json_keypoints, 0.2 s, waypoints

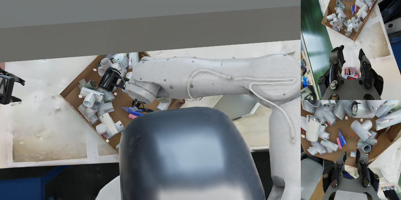R 354 44 107, 4 9 -99, 87 -49 -1, 29. L 369 383 234, 0 -67 -74, -91 30 -28, 42. Camera 126 32 1257, 18 -1 -98, -8 -100 0
{"right": {"points": [348.8, 33.6, 226.1, 332.5, 56.5, 106.8, 375.6, 32.4, 106.5]}, "left": {"points": [368.1, 463.6, 323.3, 340.4, 392.3, 225.9, 396.8, 373.8, 242.9]}}

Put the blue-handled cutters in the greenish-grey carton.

{"right": {"points": [323.2, 72.4, 226.2, 308.9, 92.3, 106.1, 352.1, 67.6, 107.2]}, "left": {"points": [368.5, 463.6, 323.2, 340.1, 392.6, 225.7, 396.8, 373.8, 242.7]}}
